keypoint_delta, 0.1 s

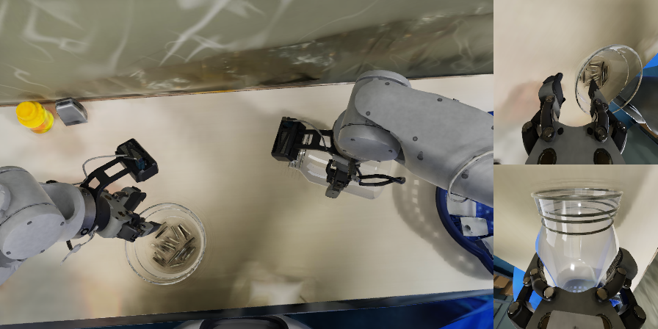R 168 756 201, 0 100 0, 29 0 96, 121. L -179 746 102, 43 90 10, 68 -25 -69, 45. Camera 797, 0 97 25, 100 0 0

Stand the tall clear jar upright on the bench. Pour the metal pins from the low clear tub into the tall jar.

R500500500500501500500500500 L500500500497500504503498498
